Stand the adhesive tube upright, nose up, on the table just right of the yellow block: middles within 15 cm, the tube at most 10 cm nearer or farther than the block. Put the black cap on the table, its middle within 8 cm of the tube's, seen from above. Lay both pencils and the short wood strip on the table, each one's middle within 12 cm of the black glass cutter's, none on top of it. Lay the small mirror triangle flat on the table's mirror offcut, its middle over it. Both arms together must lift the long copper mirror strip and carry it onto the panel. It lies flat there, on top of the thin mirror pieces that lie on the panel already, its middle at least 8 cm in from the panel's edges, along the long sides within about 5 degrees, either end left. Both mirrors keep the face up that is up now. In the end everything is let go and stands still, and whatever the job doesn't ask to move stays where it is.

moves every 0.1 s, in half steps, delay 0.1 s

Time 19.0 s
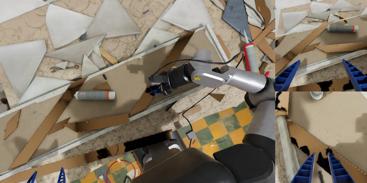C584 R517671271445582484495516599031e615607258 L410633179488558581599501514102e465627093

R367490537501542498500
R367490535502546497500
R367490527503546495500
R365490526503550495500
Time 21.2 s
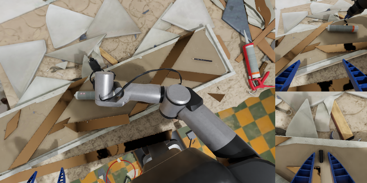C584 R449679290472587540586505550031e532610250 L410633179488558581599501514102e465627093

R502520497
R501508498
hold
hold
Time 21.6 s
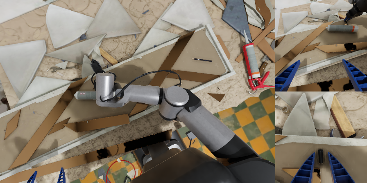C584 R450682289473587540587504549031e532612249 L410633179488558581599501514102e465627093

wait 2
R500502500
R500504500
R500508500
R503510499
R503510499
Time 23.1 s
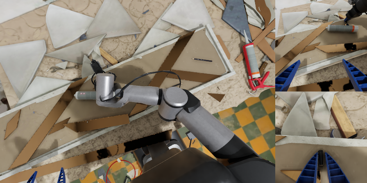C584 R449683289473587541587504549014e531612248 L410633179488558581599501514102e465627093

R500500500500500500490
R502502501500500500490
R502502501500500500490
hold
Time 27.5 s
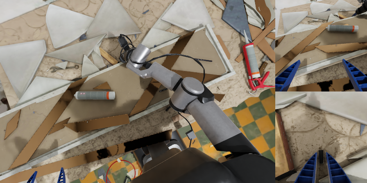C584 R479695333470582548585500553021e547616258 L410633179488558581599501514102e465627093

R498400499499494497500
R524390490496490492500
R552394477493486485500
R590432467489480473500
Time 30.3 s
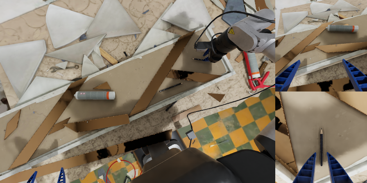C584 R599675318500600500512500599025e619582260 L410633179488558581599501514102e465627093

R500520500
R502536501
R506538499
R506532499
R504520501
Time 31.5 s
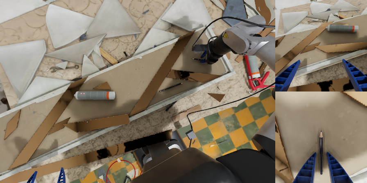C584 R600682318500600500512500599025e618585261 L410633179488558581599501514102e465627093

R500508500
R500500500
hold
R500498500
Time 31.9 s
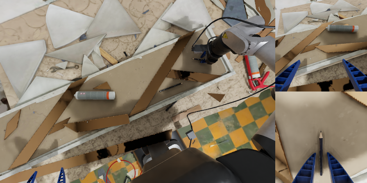C584 R600683318500600500512500599027e618586261 L410633179488558581599501514102e465627093

hold
R500498500500500500474
R500498500500500500474
R500498500500500500487
R500498500500500500495
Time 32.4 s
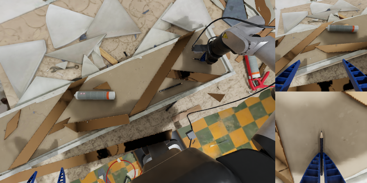C584 R600683318500600500512500599006e618586261 L410633179488558581599501514102e465627093

R500500500500500500495
R498500499500500500495
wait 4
R500482500500496500495
R500464500500492500495
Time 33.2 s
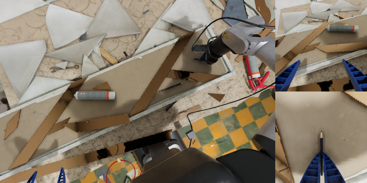C584 R600682318500600500512500599006e618585261 L410633179488558581599501514102e465627093

R488450468497484501495
R477446435497476501495
R467468397497472501495
R461490376496472499495
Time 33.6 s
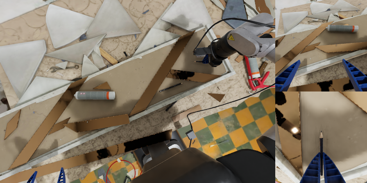C584 R597673309500600499499501600006e623577257 L410633179488558581599501514102e465627093

R463502360494472498495
R463500360496472499495
R467500358493472500495
R467498361493472500495
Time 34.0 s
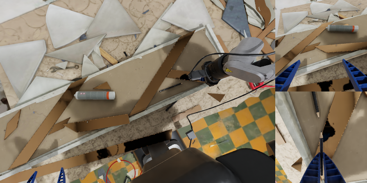C584 R589672283501600497480503598006e629568248 L410633179488558581599501514102e465627093

R470498360496472499495
R471500359496472499495
R479546393496480499495
R485590427496486499495
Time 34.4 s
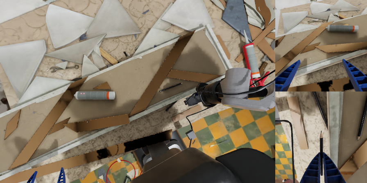C584 R583674257503600496463505593006e630565245 L410633179488558581599501514102e465627093

R493602454493492500495
R497596473494498501495
R503572492e501570513
R502552489e505556503
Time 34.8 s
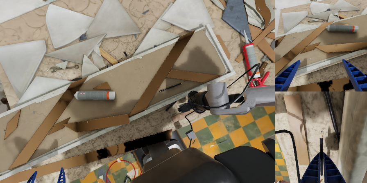C584 R582690251503600495459505591006e628576252 L410633179488558581599501514102e465627093

R502536494
R501528496
R501516498
R502506497
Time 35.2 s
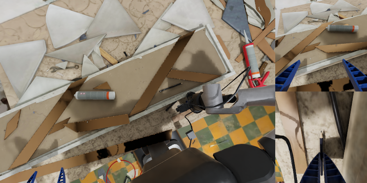C584 R582698250503600494459506591006e629585252 L410633179488558581599501514102e465627093

R499502497497500501514
R501500498498500499511
R499500502500500500508
hold
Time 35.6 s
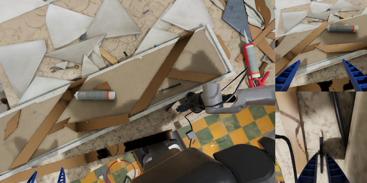C584 R582699250503600493459507591017e628585252 L410633179488558581599501514102e465627093

hold
hold
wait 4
R501484498
R500466500
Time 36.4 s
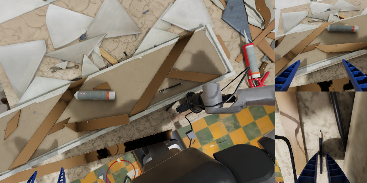C584 R582698250503600493459507591017e629584252 L410633179488558581599501514102e465627093

R499430504501500503500
R498404506
R475392526500502510500
R452392542499502519500
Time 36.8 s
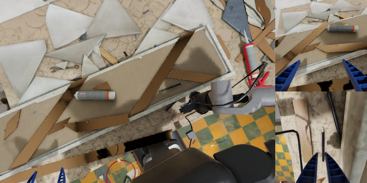C584 R582686249502600492459508591017e630574249 L410633179488558581599501514102e465627093

R421426572498506530505
R404460587498508535505
R399482586495508535506
R402490578495508535500
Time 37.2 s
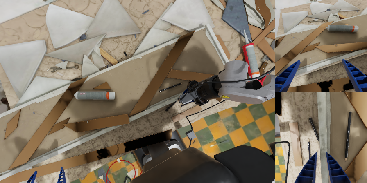C584 R565671261479597487461504592022e629567247 L410633179488558581599501514102e465627093

R420500564496508531500
R436508551495506525500e492558522
R466520528496504517500e499546512
R492528509495504511500
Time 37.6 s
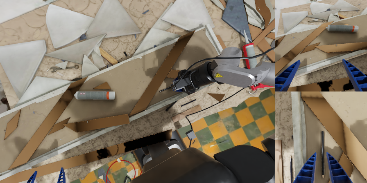C584 R549671273459590485464499593024e627576252 L410633179488558581599501514102e465627093

R503518499
R504508501
hold
hold
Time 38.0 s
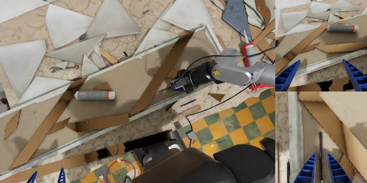C584 R549674273456588483465500594024e628579253 L410633179488558581599501514102e465627093

R503518499
R504536501500504500500
R507540500
R507534500
R504518501
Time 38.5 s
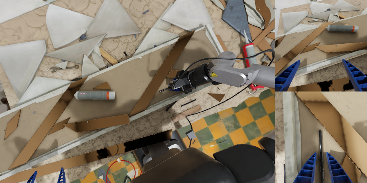C584 R549680274455588484466500594024e628582253 L410633179488558581599501514102e465627093

R503506499
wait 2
R502504501
R502506501
R500508500
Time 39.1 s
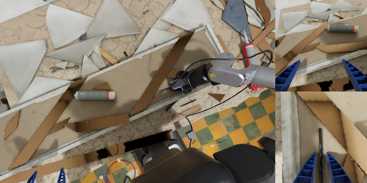C584 R550681274456588484467500594024e627583253 L410633179488558581599501514102e465627093

R500508500
R500508500
R500506500
R500500500
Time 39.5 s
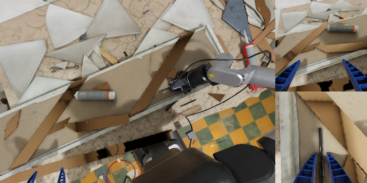C584 R550682274456588484467500594025e627584253 L410633179488558581599501514102e465627093

hold
R500498500
R501496498
hold
R500498500500500500476
R500498500500500500476
R500498500500500500488
R500498500500500500495
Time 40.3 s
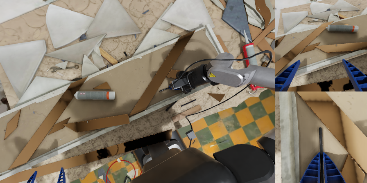C584 R550682274456588484467500594007e627584253 L410633179488558581599501514102e465627093

R500500500500500500495
R500500500500500500495
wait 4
R500482500
R500466500
R512438486502498501495
R526420469503496502495
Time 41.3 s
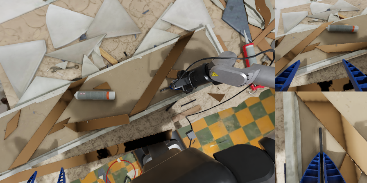C584 R550679274456588484467500594007e628581253 L410633179488558581599501514102e465627093

R556442439
R580470412504498498495
R602492401501496496495
R609500405502496497495
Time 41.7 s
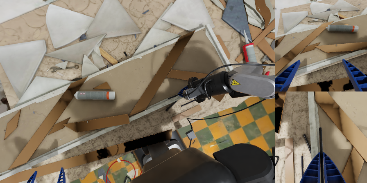C584 R561666260454587485463496593007e629557241 L410633179488558581599501514102e465627093

R609524427506496499495e500452444
R605542443506496502495e513490463
R571582467
R537612489501502498495
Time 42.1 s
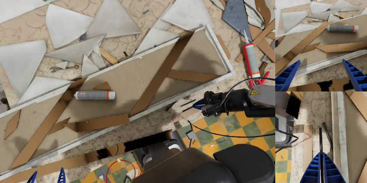C584 R581672246454588486458492590007e630549232 L410633179488558581599501514102e465627093

R510608492
R505594493
R502568497
R502550497
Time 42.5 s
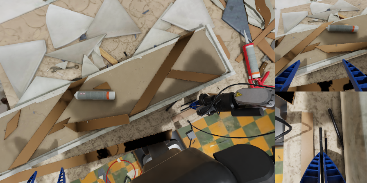C584 R583692245454588487458492590007e633564241 L410633179488558581599501514102e465627093

R504534498
R504526498
R503514499
R503506499
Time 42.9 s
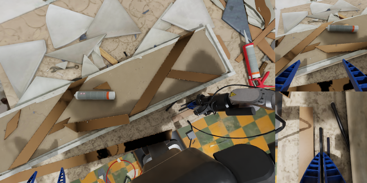C584 R583698245454588487458492590007e633570244 L410633179488558581599501514102e465627093

R504504501500500500514
R504502501500500500511
R503502499499500497508
hold
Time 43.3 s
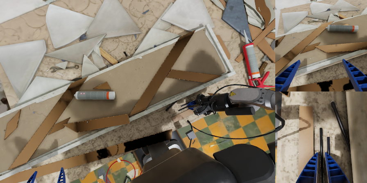C584 R584698245454588486458492591017e633571244 L410633179488558581599501514102e465627093

hold
hold
hold
hold
